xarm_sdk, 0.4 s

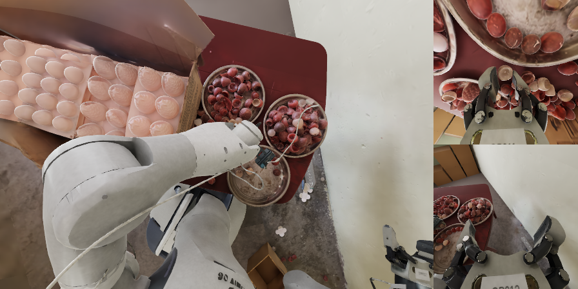R 456 -350 297, 92 25 -29, 25 -97 -2, 126. L 430 102 34, 5 -16 -99, -98 16 -8, 29. Camera 389 200 704, -3 -2 -100, 53 -85 0
right.set_servo_cartesian([455.5, -350.1, 297.4, -176.6, -73.0, 11.4])
right.set_gripper_position(850)
left.set_servo_cartesian([429.6, 102.3, 33.8, -175.5, -8.9, -100.0])
left.set_gripper_position(195)

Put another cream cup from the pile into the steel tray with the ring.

left.set_servo_cartesian([429.1, 103.4, 56.7, -175.5, -9.0, -100.0])
left.set_gripper_position(154)
